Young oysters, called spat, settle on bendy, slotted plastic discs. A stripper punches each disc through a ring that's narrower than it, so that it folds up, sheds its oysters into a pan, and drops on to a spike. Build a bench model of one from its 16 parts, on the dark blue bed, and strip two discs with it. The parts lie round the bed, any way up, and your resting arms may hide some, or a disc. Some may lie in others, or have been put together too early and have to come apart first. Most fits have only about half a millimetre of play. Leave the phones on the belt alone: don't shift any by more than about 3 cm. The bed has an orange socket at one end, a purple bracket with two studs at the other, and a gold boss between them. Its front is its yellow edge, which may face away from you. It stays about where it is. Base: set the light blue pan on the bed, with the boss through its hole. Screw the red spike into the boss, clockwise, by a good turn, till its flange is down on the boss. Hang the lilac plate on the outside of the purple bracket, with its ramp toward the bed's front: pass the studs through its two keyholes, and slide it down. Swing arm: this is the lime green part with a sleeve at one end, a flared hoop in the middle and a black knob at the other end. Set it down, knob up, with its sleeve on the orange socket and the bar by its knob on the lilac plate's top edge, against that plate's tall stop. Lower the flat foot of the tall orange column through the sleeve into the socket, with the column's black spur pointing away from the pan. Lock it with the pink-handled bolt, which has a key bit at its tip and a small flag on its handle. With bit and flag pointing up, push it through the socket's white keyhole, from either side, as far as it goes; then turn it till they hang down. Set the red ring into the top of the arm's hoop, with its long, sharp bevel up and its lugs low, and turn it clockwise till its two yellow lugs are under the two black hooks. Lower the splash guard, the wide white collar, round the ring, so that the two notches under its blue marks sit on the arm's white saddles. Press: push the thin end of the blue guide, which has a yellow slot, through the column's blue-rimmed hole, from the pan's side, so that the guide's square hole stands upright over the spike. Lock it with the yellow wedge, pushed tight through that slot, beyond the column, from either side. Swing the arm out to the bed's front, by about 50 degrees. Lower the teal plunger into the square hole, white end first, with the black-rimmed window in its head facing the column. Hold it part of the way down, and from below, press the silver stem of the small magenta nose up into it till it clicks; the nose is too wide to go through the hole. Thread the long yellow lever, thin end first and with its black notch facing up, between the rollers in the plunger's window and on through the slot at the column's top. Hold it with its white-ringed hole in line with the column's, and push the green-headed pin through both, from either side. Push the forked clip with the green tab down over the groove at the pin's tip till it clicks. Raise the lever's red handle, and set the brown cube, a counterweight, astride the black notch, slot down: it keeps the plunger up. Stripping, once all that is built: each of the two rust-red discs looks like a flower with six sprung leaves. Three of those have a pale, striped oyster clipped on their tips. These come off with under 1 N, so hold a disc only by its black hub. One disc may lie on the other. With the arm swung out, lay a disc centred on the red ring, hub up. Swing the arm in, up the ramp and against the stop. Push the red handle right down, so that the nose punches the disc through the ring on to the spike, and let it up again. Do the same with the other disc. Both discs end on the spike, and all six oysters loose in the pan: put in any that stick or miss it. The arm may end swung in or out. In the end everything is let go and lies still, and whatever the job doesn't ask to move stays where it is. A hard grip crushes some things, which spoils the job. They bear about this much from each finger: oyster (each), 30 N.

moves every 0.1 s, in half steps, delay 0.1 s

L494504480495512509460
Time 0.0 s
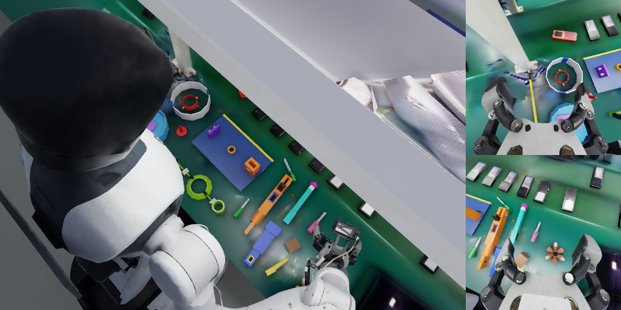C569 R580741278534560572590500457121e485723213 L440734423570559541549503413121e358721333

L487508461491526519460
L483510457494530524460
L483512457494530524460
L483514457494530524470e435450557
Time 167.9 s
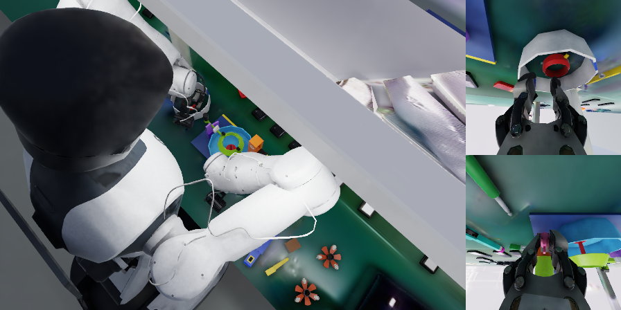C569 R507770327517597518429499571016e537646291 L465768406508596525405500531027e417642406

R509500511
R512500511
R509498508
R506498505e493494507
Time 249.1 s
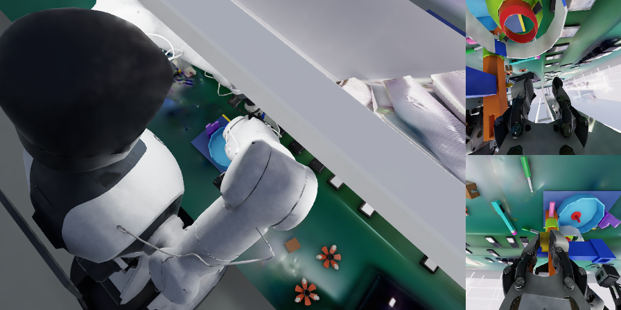C569 R513735326505600502430502571018e514607279 L534731363552580470568481570035e448623371

R507498510
R507498510
R507498510
R509498508
R509498508
R507498510
R507498510
R507498510
R507498510
R507498510
R507496510
R507496510
R507498510
R503498503
R499500499500500500490
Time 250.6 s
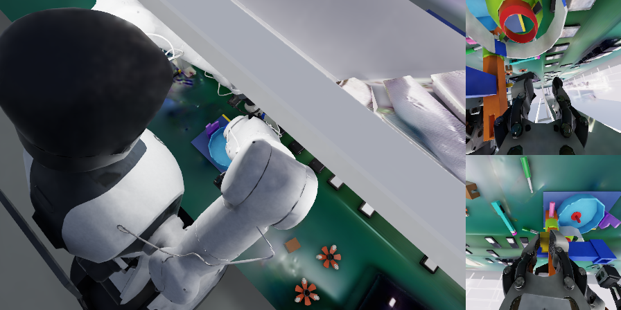C569 R513735326505600502430502571018e514607279 L534731363552580470568481570035e448623371

R500500500500500500514
R499500501500500500512
R500500500500500500510
R496500496
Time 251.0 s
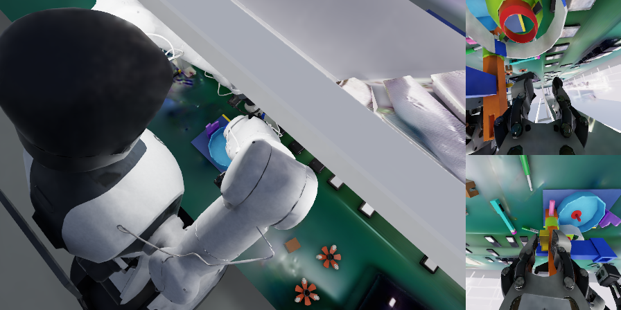C569 R514735327505600503430502571028e514607279 L534731363552580470568481570035e448623371

R496500496
R496500496
R496500496
R496470496
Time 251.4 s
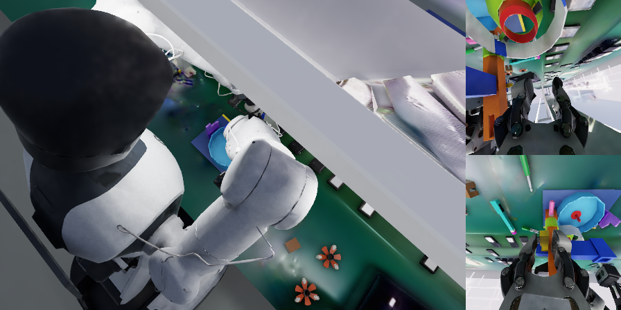C569 R513735326505600502430502571029e513606278 L534731363552580470568481570035e448623371

R497440497
R502454504
R502484504
hold
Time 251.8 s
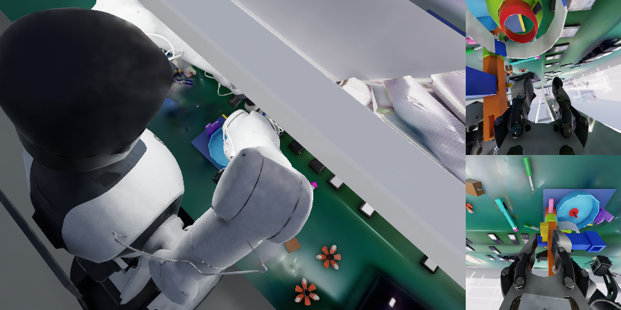C569 R513727326505600502430502571029e511603273 L534731363552580470568481570035e448623371

hold
hold
R521486481501500499517 L499504504496492499512
R540474463504498496517 L497506509489482498512
R551468457508498494511 L495510509486478498508
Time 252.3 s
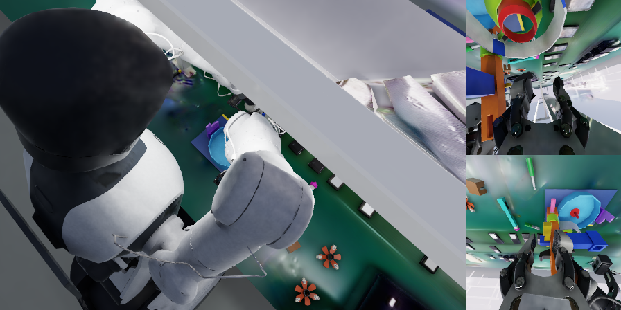C569 R517725322506600503429502570043e511602269 L535731365555578471564483575045e447623373

R551484454508498494500 L495510509487478499500
R554500452508500494500 L493510510487478499500
R553508449505500494500e521506440 L493510513487476499500
R533504468e518508460 L493506507493486499500
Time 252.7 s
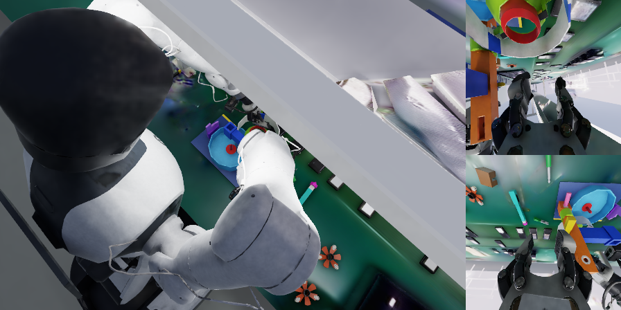C569 R528724313511599509427502569045e513601257 L534733367561575474549490586046e446624376

R529516472504500498500 L492508506493488499500
R538530465507498496500 L492508512490480499500
R544538453507500496500 L489510515487476502500
R524526468 L493508507492488500500
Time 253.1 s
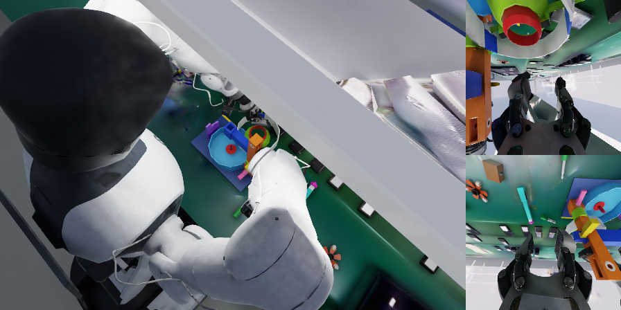C569 R536728307515598514426502568045e517603252 L532734370564573477538496592046e444625379

R520534472503500500500 L492508509492488500500
R529546472506498497500 L489510515489480500500
R531558461506500497500 L485512516489476500500
R516538474 L490508507493486502500
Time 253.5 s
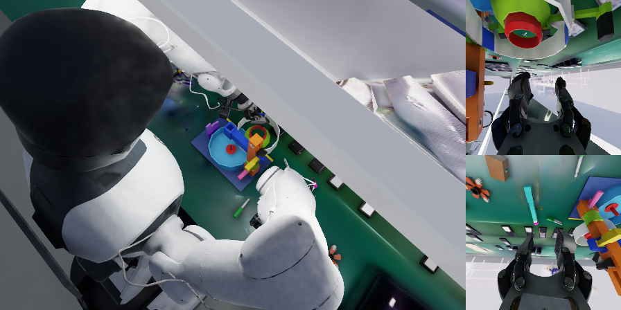C569 R542736302518597518425501567045e522607251 L531736373567572481526502597046e442626382

R513544477501500499500 L489508506492488503500
R521556481504498496500 L488508510489482500500
R520570470504498498500 L484512515487478502500
R511544480 L489510506492486500500
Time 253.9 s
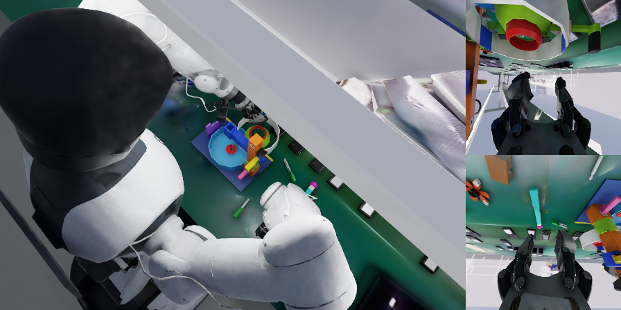C569 R546746298520596522424501565045e529613252 L528737375568571484514509599046e440626385

R509546481503500500500 L488508507492486500500
R515560487507498496500 L482510511487480502500
R513576477506500497500 L479512513486478503500
R505550480 L487508505493488502500
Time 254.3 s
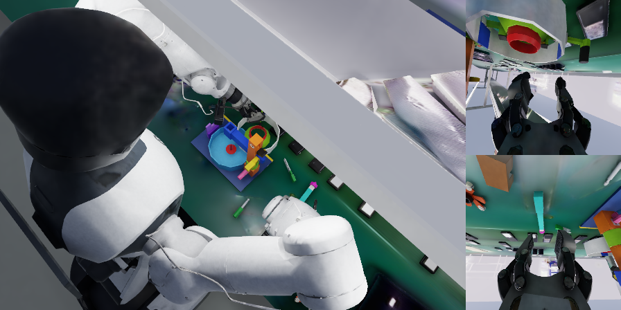C569 R549756296522594526423500564045e536621254 L525739378570571487501517599046e438627387

R505550483501500499500 L487508505493488502500e497500503
R511562491505498494500 L482508508487482502500
R507576484506498497500 L478512512486478503500
R501550487 L485508508492486503500
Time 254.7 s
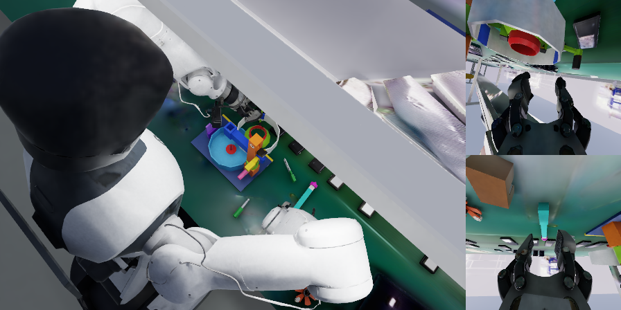C569 R551768294525592530423500563045e542631255 L522741380570571491488524596046e436628389

R498520493 L480510503487484502500
L471512508480472503500
L462516508476468505500
L462512503476470502500
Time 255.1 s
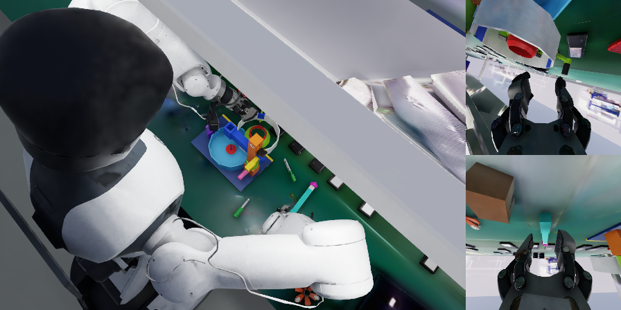C569 R551770293524592530423500563045e545635255 L517743381570571494472535589046e432630393

L462510500476470502500
L460510496475470504500
L462506491473472502500
L460504487472472501500
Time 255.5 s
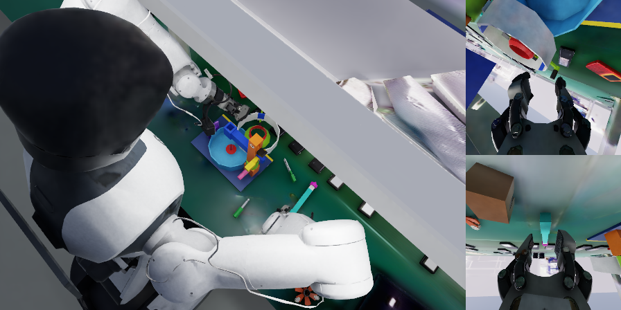C569 R551770293524592530423500563045e545635255 L509744381570572497453549573046e426631398

L461500483472472501500e471504517
L461500480469474501500e471502514
L463496479470474500500
L461494480470474500500
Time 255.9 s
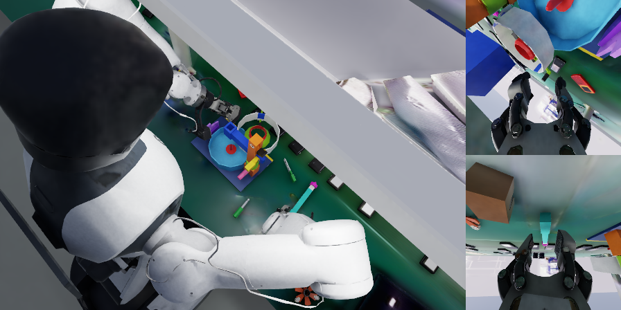C569 R551770293524592530423500563045e545635255 L501744378570571496440562550046e419633402

L461492472467476500500
L464490471467476500500
L466488469469476498500
L465488467469478498500
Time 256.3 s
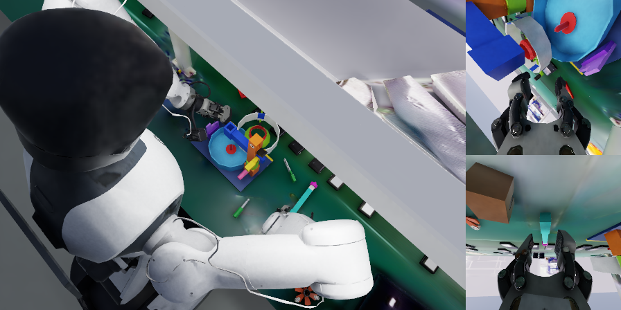C569 R551770293524592530423500563045e545635255 L494742373572569493434571523046e410635406

L465490464466478498500
L466490466465478500500
L468490461465480500500
L469488463465482500500
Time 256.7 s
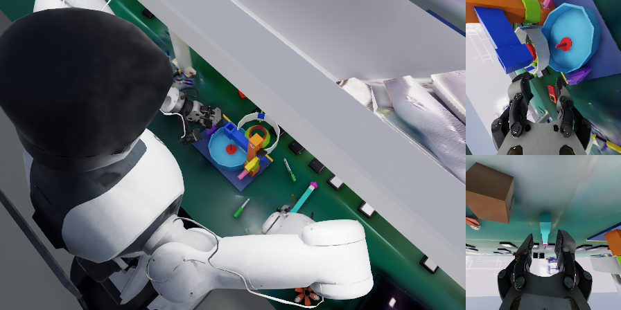C569 R551770293524592530423500563045e545635255 L487740366574566488433574494046e401639409

L470492461465484500500
L473494464465482500500
L473496461463484501500
L476496461462486500500e472522504
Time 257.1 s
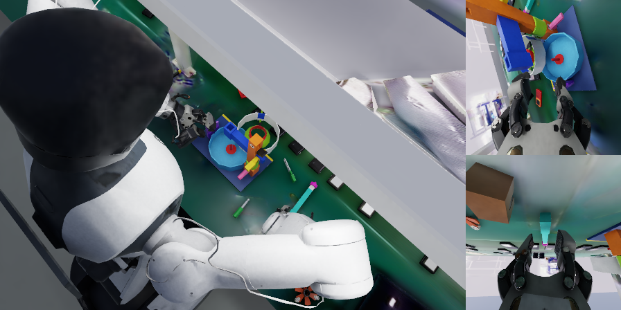C569 R551770293524592530423500563045e545635255 L482739359576562480435569468046e393644411

L480498462462486500500e477524504
L480502462463488501500
L485500461462490500500
L487500461460490498500
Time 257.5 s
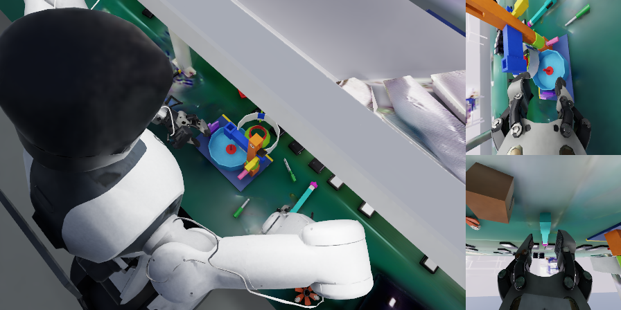C569 R551770293524592530423500563045e545635255 L478738350578555470439556445046e388649411

L490502466460490498500
L492504468460492498500
L496502469462494497500
L499502472465496497500
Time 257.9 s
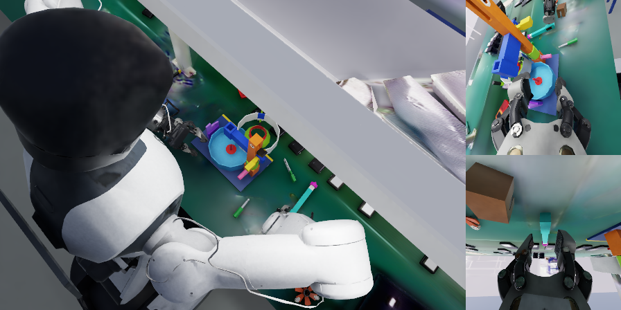C569 R551770293524592530423500563045e545635255 L477737343581543460443539427046e385657412

L498504484479498496500
L500504486479498496500
L501500484474496495500
L501502484477498498500
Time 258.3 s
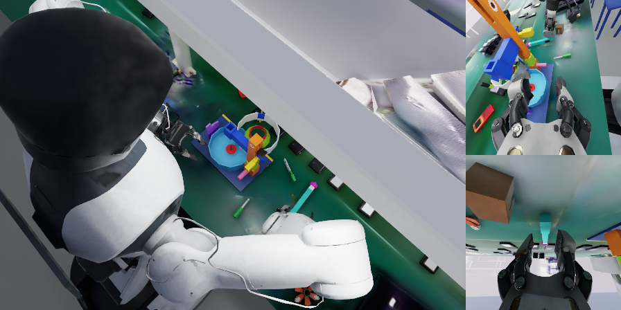C569 R551770293524592530423500563045e545635255 L477737340583532454446527420046e385662412

L501502487479500496500
L502500489476500494500
L502502489476498494500
L503504491486498498500
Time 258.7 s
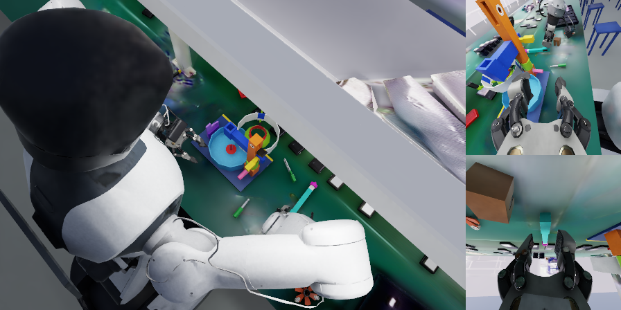C569 R551770293524592530423500563045e545635255 L478736337585520451448515416046e386668411

L503502491479500496500
L505496491466500490500
L503504497479498494500
L500508500
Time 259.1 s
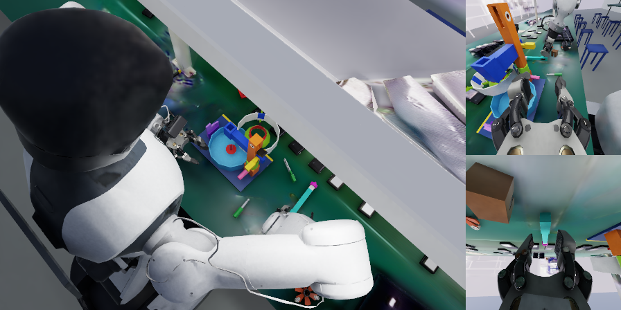C569 R551770293524592530423500563045e545636255 L478736336586508449449503414046e387673411

hold
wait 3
R502516504
R502528507
R502526504
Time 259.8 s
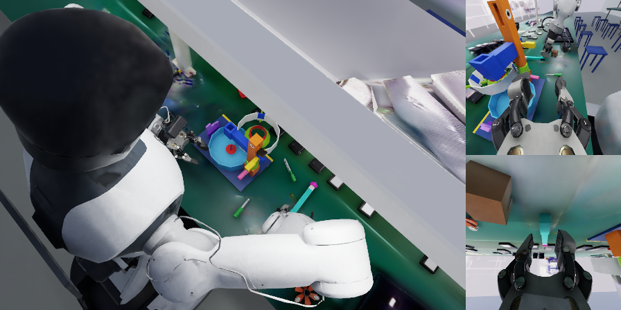C569 R551773294524592530423500563045e545638256 L478736336586508449449503414046e388674410

R503520503
R504518504
R504516504
R503510500
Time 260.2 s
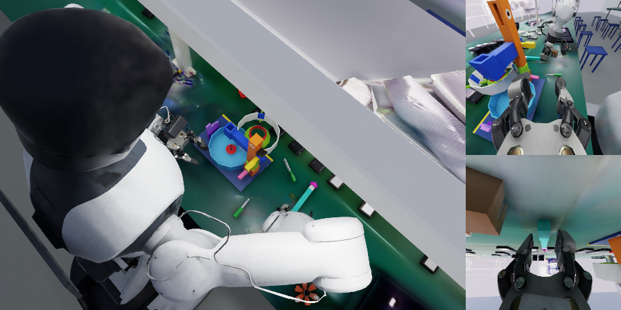C569 R551776295524592530423500563045e547642257 L478736336586508449449503414046e388674410

R503510500
R503512503
R503512503
R503512503
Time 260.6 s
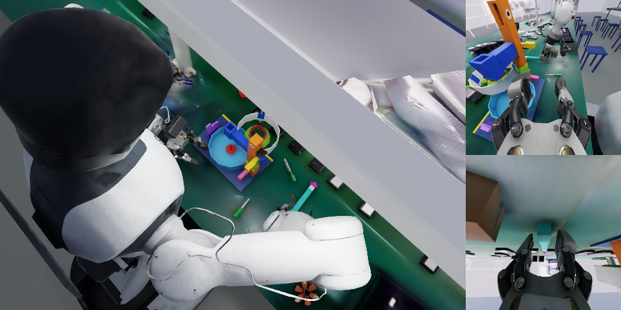C569 R552778296524592530423500563045e547644258 L478736336586508449449503414046e388674410

R501508501
R500504500
hold
hold
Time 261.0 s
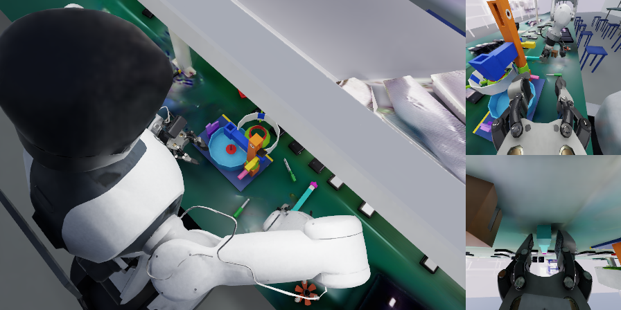C569 R552779296524592530423500563045e548645259 L478736336586508449449503414046e388674410

hold
R503500500500500500460
R503500500500500500460
R500500500500500500467
R499500499500500500477
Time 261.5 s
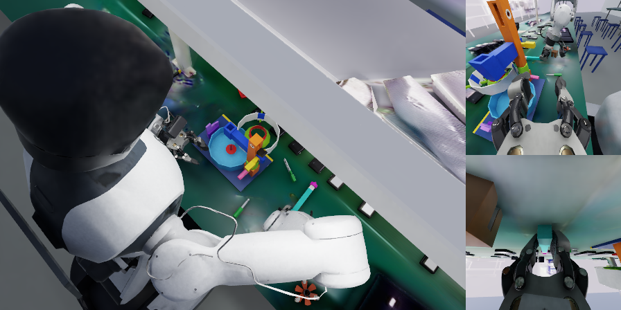C569 R552779296524592530423500563024e547644258 L478736336586508449449503414046e388674410

R499500499500500500477
R499500499500500500477
R500484500
R500468500
R503444503
R503432503
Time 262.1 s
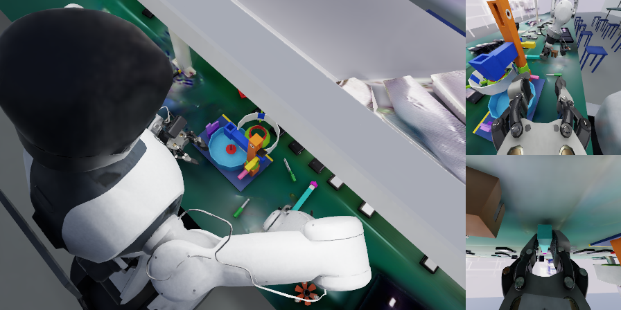C569 R552774295524593529423500563024e546640257 L478736336586508449449503414046e388674410

R504454504
R504482504
hold
hold
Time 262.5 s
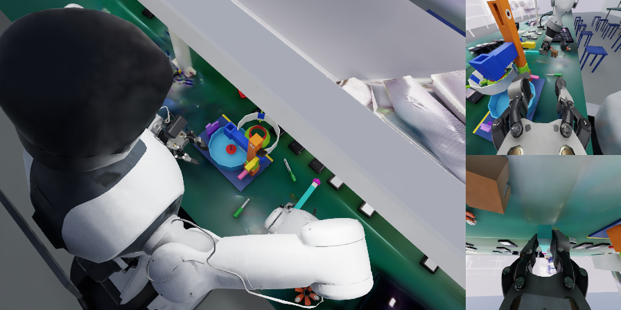C569 R552768296524592530423500563024e543633255 L478736336586508449449503414046e388674410

hold
R481478496492510509490
R463458490482520519490
R459444500482522519490
R460442501484522518490
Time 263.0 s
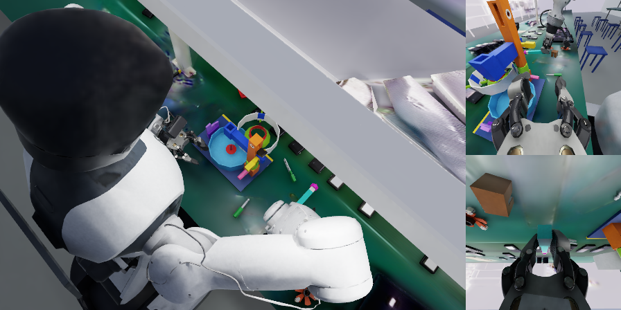C569 R546762293516597517432499573024e540627255 L478736336586508449449503414046e388674410

R456444503485522519490
R458444504487522520490
R459446506487522523490
R459448508488522522490
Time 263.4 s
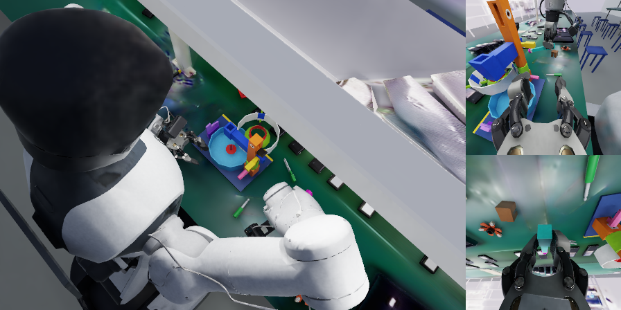C569 R535752292500600503446498584023e534618253 L478736336586508449449503414046e388674410

R461448510491522522490
R458448510491522524490
R459450511491522524490
R459452514492522523490
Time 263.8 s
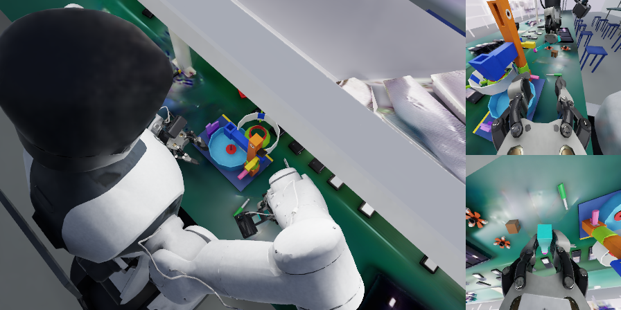C569 R525741293482598496461497592023e530614250 L478736336586508449449503414046e388674410

R458452516492524523490
R458452516492524526490
R458454518495524526490
R457456520498524526490
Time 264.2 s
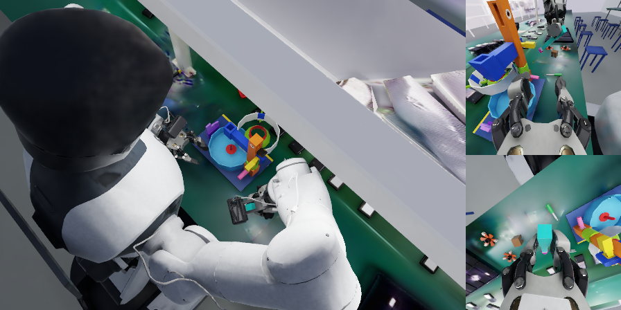C569 R515732295462592495479497598023e528612248 L478736336586508449449503414046e388674410

R455456521499524527490
R457456523498524528490
R458458524499524527490
R458458527501524525490
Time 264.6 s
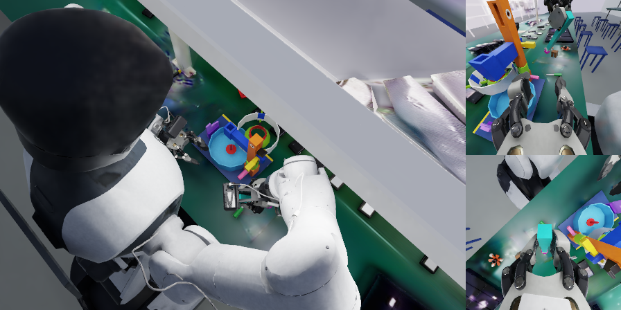C569 R505723300444583502498496600023e528612246 L478736336586508449449503414046e388674410

R457458528501524528490e490490502
R457460528501524528490e489488506
R463464528501524525490
R461462530502524527490
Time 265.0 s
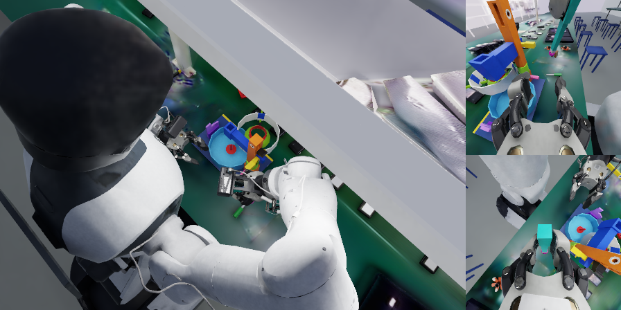C569 R496714306430570515517496598023e527611245 L478736336586508449449503414046e388674410

R463462537505524527490
R466464539507524528490
R470466543508524527490 L504500496499504501500
R473468546508524527490e509508508 L508498494499506504500
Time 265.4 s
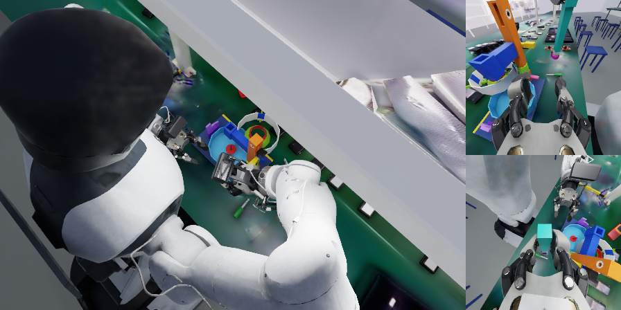C569 R489706315422554531535497593023e528613244 L478737336585508448448502415046e388674411

R485476546506522525490e515512511 L513498495499506504500
R494484541505518521490 L510496495499506501500
R498488537506516517490 L507498496499506501500
R499492518505508510490 L504500498
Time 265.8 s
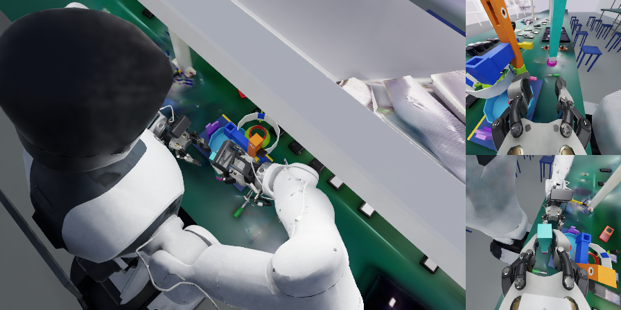C569 R488702324420540545549499587023e531615245 L480736335583510444444500417046e390673411

R503496514503506508490 L504500498
R506496520505508510490 L504500498501502501500
R506496520504508507490 L504500498
R505496515503506506490 L503498500499502501500
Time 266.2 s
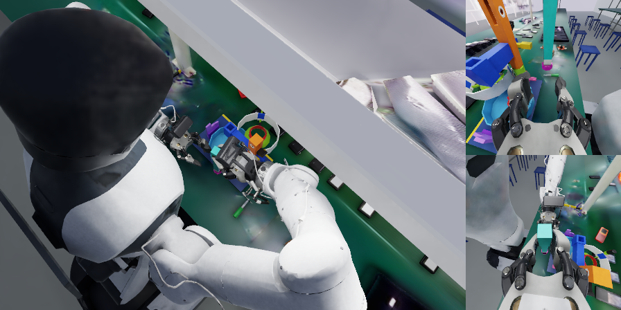C569 R488701327421534550553500585023e533617246 L481736334582510444443500418046e391673411

R506498514503506506490 L501500499
R505498513503504506490 L503500500
R503498511503504506490 L503498500500502500500
R505496513503504506490 L503500500
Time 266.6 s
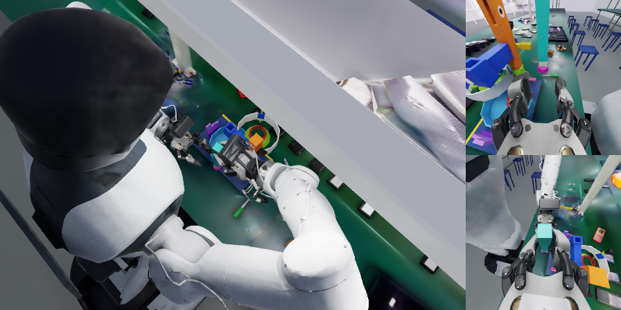C569 R489701329421531553556500583023e534619246 L481736334581511443443499418046e391673411

R505496510503504506490 L503500500
R503498506
hold
hold
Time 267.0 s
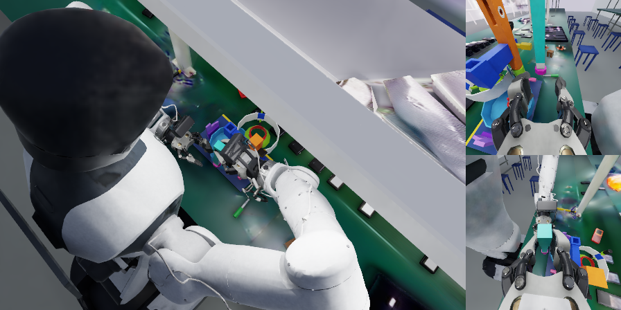C569 R490701330421529555557500582023e536621246 L482736334581511443442499418047e391673411

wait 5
Re509516478
Re518534457
Re521546448
Re519552447
